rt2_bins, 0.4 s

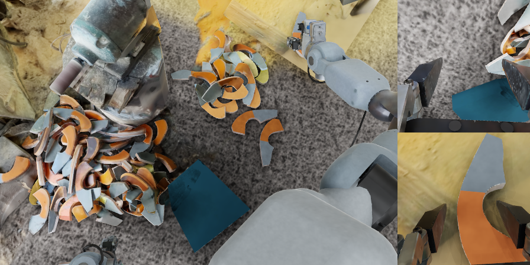R 394 -715 83, 50 -40 -77, -63 -77 -1, 58. L 288 202 194, 10 -12 -99, 77 -61 15, 65. Camera 118 53 1448, 20 -20 -96, -71 -70 0

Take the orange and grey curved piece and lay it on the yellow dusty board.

0 117 137 168 128 128 128 108 128 128 128 128 128 128 92
